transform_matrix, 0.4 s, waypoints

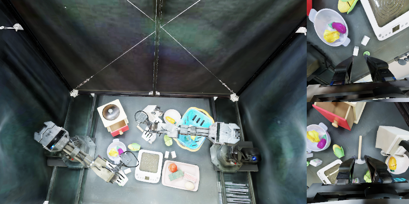R 123 38 116, 22 34 -91, 81 -59 -3, 26. L -126 199 102, 16 -3 -99, -60 -79 -8, 34. Camera -213 14 1235, 43 -1 -90, 2 -100 2
right matrix: 0.550 0.805 0.221 0.123 0.729 -0.592 0.343 0.038 0.407 -0.027 -0.913 0.116; gripper: 0.026
left matrix: 0.781 -0.602 0.164 -0.126 -0.606 -0.795 -0.030 0.199 0.148 -0.076 -0.986 0.102; gripper: 0.034

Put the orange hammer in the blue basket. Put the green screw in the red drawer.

right matrix: 0.597 0.769 0.228 0.118 0.712 -0.639 0.292 0.034 0.370 -0.012 -0.929 0.094; gripper: 0.040
left matrix: 0.706 -0.705 0.071 -0.157 -0.706 -0.708 -0.003 0.198 0.053 -0.048 -0.997 0.100
